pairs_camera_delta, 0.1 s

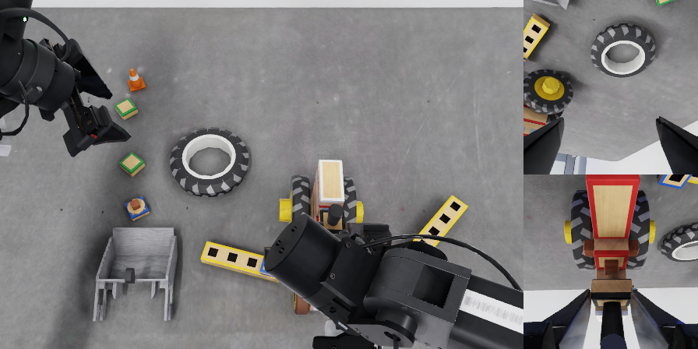R 91 68 587, 2 -24 97, -100 -3 1, 30. L -187 -77 585, 45 24 86, -46 -76 46, 74. Camera 716, 1 -51 -86

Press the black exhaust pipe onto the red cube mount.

R: position x=+0 y=+0 z=+6 rotation rx=-0.1 ry=+0.1 rz=-0.2 grip=-30 | L: rotation rx=+0.0 ry=+0.0 rz=+0.0 grip=+1
